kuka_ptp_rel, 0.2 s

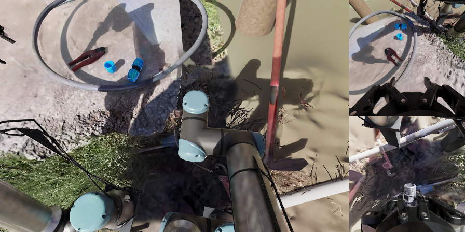R joints 94 -96 135 -128 -90 -3, 340 -64 265, -3 1 -100, -12 99 1, 39. L joints 131 -62 49 -72 -110 -48, 471 681 561, 14 -32 -94, -99 -2 -14, 88. Camera 100 -105 1033, 39 18 -90, 20 -97 -11

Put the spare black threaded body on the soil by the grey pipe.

R: PTP_REL {A1 3.79, A2 8.30, A3 3.27, A4 -10.06, A5 0.26, A6 3.82}
R: GRIP(0.0)
